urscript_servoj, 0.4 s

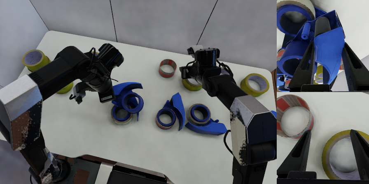R joints 23 130 -101 14 0 2, 521 -112 78, 67 27 -70, 36 -93 -1, 60. L joints -28 110 -102 67 0 -146, 311 164 131, 19 -13 -97, 88 47 11, 39. Camera 77 8 690, 41 10 -91, 23 -97 0
servoj([0.4005, 2.2738, -1.7666, 0.2359, -0.0046, 0.0355]) # right
rq_move(99) # right
servoj([-0.4971, 1.9223, -1.7836, 1.1750, 0.0054, -2.5518]) # left
rq_move(154) # left

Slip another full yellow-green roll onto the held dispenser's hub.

servoj([0.3151, 2.2095, -1.6764, 0.2561, -0.0024, 0.0312]) # right
rq_move(180) # right
rq_move(255) # left
